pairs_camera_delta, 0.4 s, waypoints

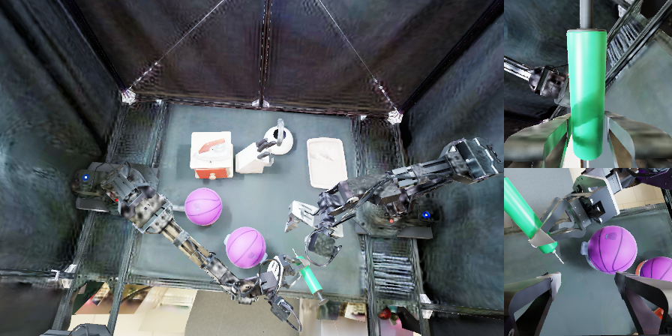R 127 183 770, -45 62 64, -87 -45 -18, 58. L 154 290 814, 93 -8 37, -16 79 59, 24. Camera 1042, 2 -39 -92

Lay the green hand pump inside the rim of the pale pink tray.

R: position x=+57 y=+18 z=-21 rotation rx=-0.1 ry=-12.9 rz=-4.4 grip=+1 | L: position x=+15 y=-27 z=-4 rotation rx=+1.4 ry=+2.9 rz=+2.7 grip=-24
